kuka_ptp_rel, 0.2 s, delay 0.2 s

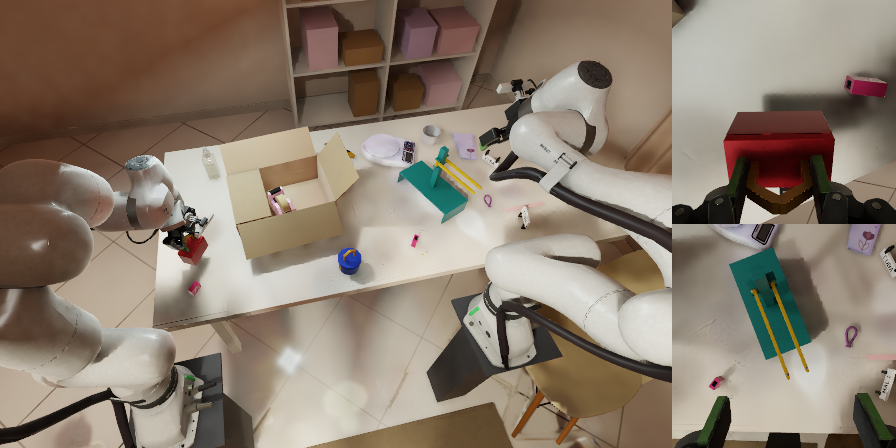R joints -2 -62 -8 -160 -3 125 -6, 346 -529 392, 45 1 -89, 3 -100 0, 85. L joints -12 -5 0 -152 -2 146 112, 408 393 126, -2 -2 -100, -87 50 1, 45. Camera -306 84 1084, 57 -13 -81, -23 -97 0

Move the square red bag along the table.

L: PTP_REL {A1 0.10, A2 1.57, A3 0.09, A4 0.50, A5 -0.12, A6 1.05, A7 0.90}
L: GRIP(4.9)
